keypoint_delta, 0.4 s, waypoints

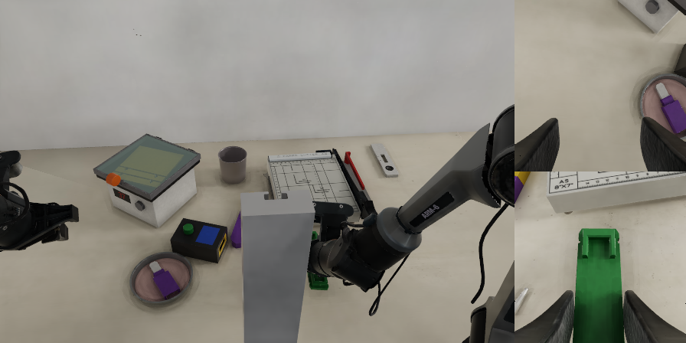R 108 587 492, -10 74 67, 99 13 1, 33. L -324 447 411, 3 86 51, 98 -13 17, 55. Camera 603, 0 62 79, 100 0 0

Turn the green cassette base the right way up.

R509542496542499508476485510 L488503492486499511474479521
